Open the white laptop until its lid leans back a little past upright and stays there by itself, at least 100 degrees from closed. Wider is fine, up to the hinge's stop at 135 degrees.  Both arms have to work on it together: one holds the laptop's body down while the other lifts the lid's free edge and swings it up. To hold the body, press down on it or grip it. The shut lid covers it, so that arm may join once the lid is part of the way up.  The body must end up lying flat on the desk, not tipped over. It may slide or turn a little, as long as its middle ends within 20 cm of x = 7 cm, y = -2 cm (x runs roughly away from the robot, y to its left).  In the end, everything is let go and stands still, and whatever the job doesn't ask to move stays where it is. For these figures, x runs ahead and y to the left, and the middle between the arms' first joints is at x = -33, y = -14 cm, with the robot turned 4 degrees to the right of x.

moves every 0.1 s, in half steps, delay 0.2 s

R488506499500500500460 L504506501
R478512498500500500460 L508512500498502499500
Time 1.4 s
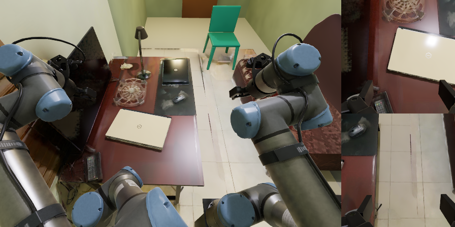C552 R576625367502588547600498499087 L410626366502589545600499499087

R450530494502500501460 L518526501495504496500
R430542490502502501460 L527536501493506494500
R402558487504502501460 L537554502492506491500
R390564485502502501460 L541560501490506493500
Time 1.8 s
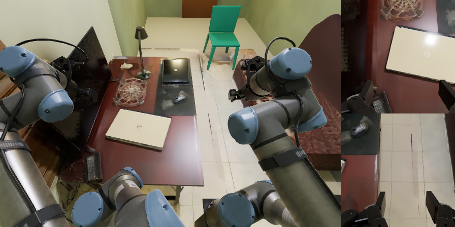C552 R570628366502588548600498499050 L412628367503590543600498497087

R378574482504500499469 L545566502490508493500
R376576483504500499484 L545568502488508492500
R374580483504502501495 L543572504490510491500
R376580483 L543572504488508490500
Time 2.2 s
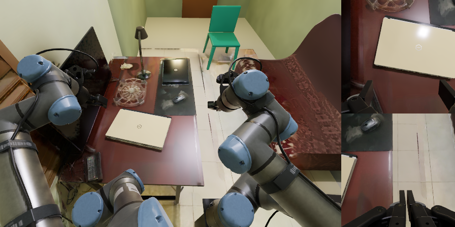C552 R550640363502587550600498498002 L419639367510592537599492493087

R376582483504502501500 L541572503490508491500
R375584485 L541572501488508490500
R375586485504502499500 L537574502488510490500
R378588484 L537574502488510490500
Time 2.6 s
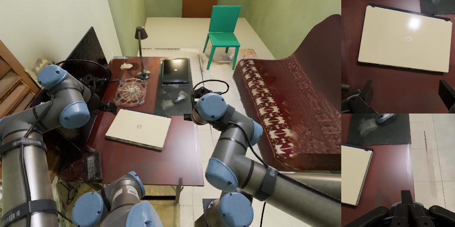C552 R527655360502586551600499497000 L427653367517594530598486489087

R380590483504502499500 L535576502490508491500
R382592483 L535576502490508491500
R385596486504502501500 L530578502490508491500
R387598487504502501500 L529578502488510490500
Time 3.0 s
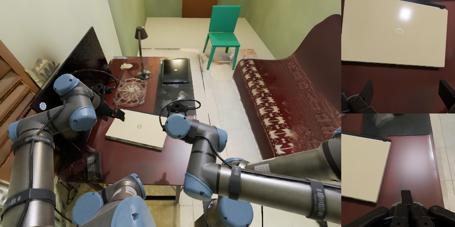C552 R508669358503585553600499496000 L433664368523595523597480485087

R396602487 L525576501488510490500
R402602487504500499500 L523574500490508491500
R420600490 L516570501491508493500
R432598491504502501500 L513566499491506493500
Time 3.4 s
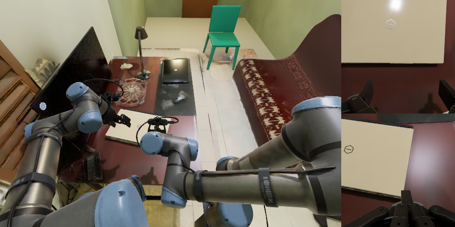C552 R485689355503583555600500495000 L438680368531594514594472481087

R454586493 L506554500491506493500
R468578495 L504546499493504494500
R486554498 L502530501497504497500
R492540498 L502522501
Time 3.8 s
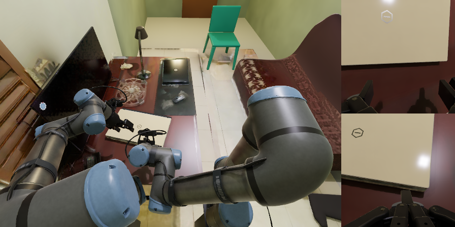C552 R473706353503582557600500494000 L440692368535593508592467479087

R498516499 L502510501
R498508499 L500504500
hold
hold
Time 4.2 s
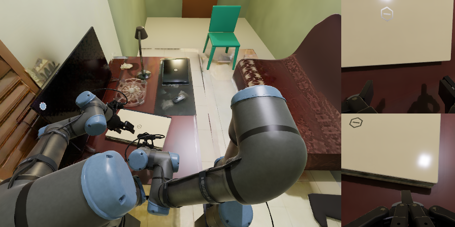C552 R472712353503582557600500494000 L441695368536593506592466479087

R501508502
R501518502
R502536507
R504546509
R506552514
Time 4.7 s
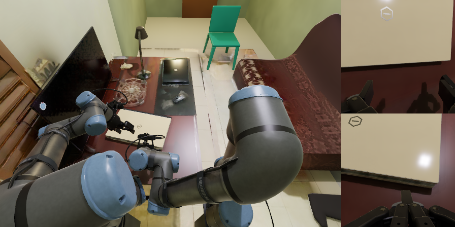C552 R472713353503582557600500494000 L441695368536593506592466478087

R506550516
R508540523502502499500
R508532529
R507514525
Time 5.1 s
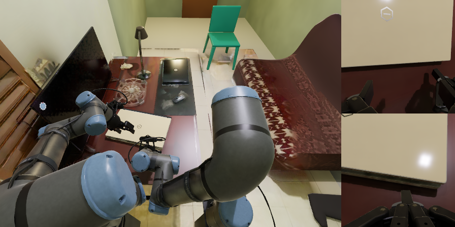C552 R472723356503582557600500494000 L440695368536593506592466478087

R503504518
R500494508
R500494508
R499492504
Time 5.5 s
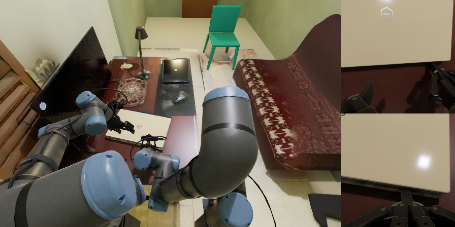C552 R474726360504582558600499493000 L440695368536593506592466478087

R501492502
R501486504
R500484506
R500474508
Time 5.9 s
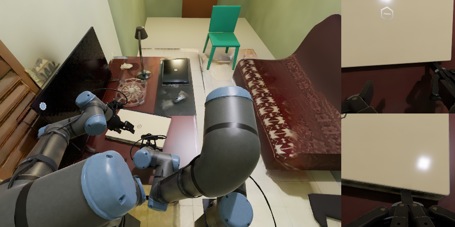C552 R474725360504582557600499493000 L440695368536593506592466478087

R502466509
R502450513
R503440518
R502432521
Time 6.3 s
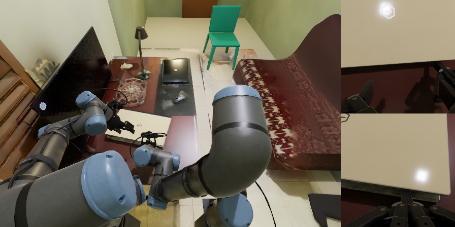C552 R474720361504582557600499493000 L440695368536593506592466478087

R504432524
R504442522
R505454520
R503476511
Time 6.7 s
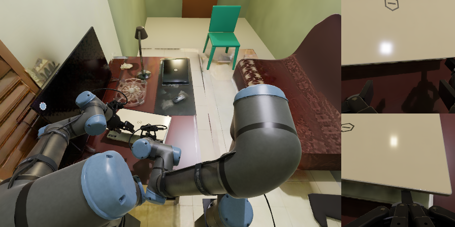C552 R475709365504582557600499493000 L440695368536593506592466478087

R500490506
R499498502
hold
R502484509 L500500500498500499460
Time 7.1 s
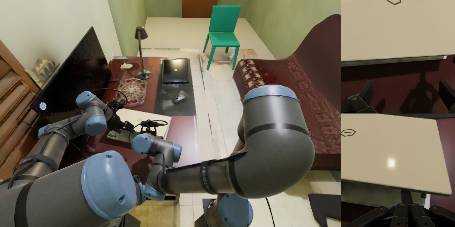C552 R475705367504582557600500493000 L440695368536593506592466478087

R503470518 L500500500498500499460
R508448531 L500502500500500500460
R509438540 L502502499500500500468
R513432549 L504512501500500494483
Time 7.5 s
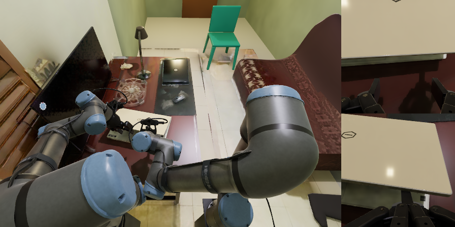C552 R476702369504582557600499493000 L440695368536593506591466479063

R512436551 L505520505499498489493
R514444552 L505540512502496478500
R513452549 L508552515504494472500
R510466538 L509562519504492466500
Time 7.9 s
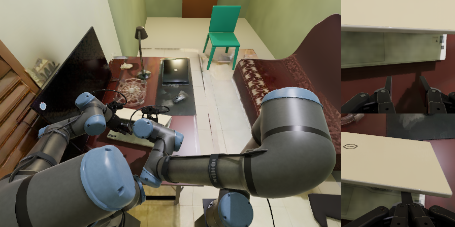C552 R478690377504582557600500493000 L441697369540591506590462479039

R506476529 L510562522502492465500
R502488513 L510562524501492467500
R500494506 L510558524503494468500
L510548522501494473500
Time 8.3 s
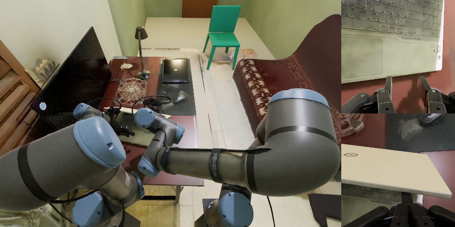C552 R479685383504582557600500493000 L442707372555583509583447482039

L509540521501494475500
L506528516501496484500
L502518513501498488500
L500506506
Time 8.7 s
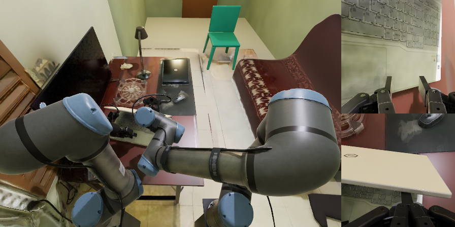C552 R480684384504582557600500493000 L444716376569571512572433485039

L499502504
hold
hold
hold
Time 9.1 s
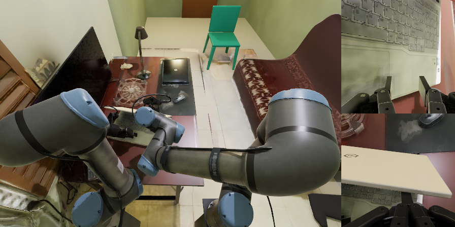C552 R479684384504582557600500493000 L444718377573568513569429485039

hold
L500500500500500500523
L500500500500500500523
L500500500500500500522
L500500500500500500510
hold
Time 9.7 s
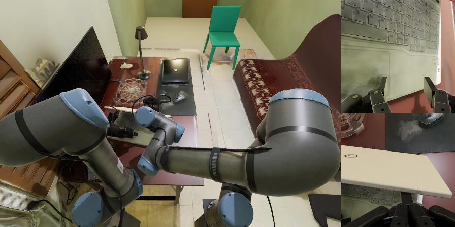C552 R479684384504582557600500493000 L444718377573568513569429485057

hold
L500500500500500500511
L500500500500500500511
L500500500500500500510
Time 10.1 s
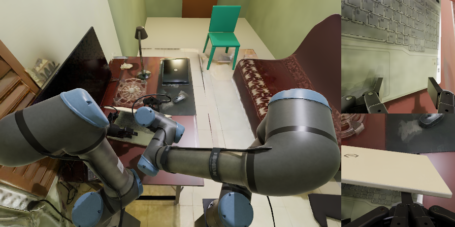C552 R479684384504582557600500493000 L444718377573568513569429485062

hold
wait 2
L500500500500500500505
L500500500500500500505
L500500500500500500505
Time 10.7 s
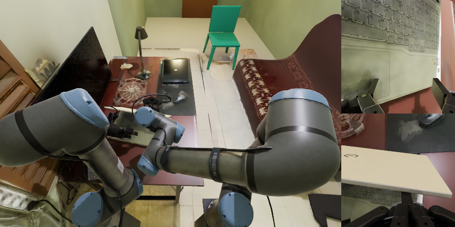C552 R479684384504582557600500493000 L444718377573568513569429485072

hold
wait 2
R500500500 L500500500500500500505
L500500500500500500505
hold
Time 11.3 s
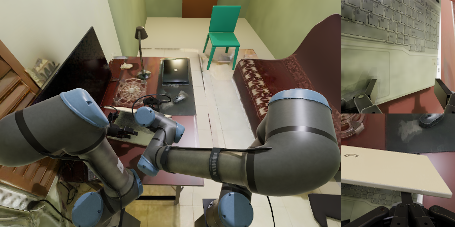C552 R479684384504582557600500493000 L444718377573568513569429485077

R502500501
R502500501
R500500500
R500500500 L500502500500500500469
L500502500500500500469
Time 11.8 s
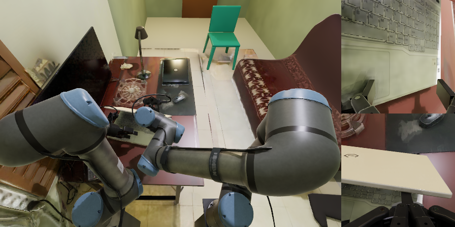C552 R479684384504582557600500493000 L444718377573568513569429485082

L500502500500500500470
R500500500 L500502500500500500485
hold
hold
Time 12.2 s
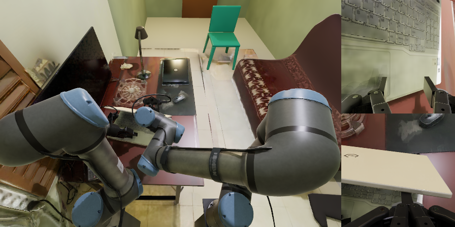C552 R479684384504582557600500493000 L444718377573568513569429485051

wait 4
R499498502 L500500500500500500510
L500500500500500500510
L500500500500500500510
hold
